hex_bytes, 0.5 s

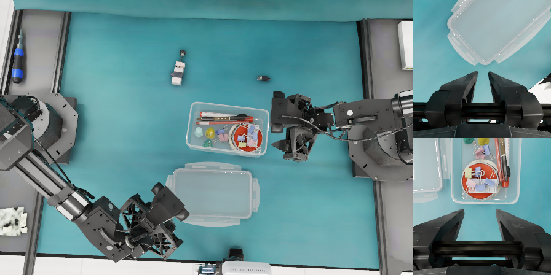R 169 870 225, -49 87 5, 11 1 99, 50. L -104 888 23, 28 91 30, 71 1 -71, 17. Camera 969, 0 97 24, 100 0 0

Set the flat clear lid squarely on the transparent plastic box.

7FC8058097FB804800372800800800800800800BDE
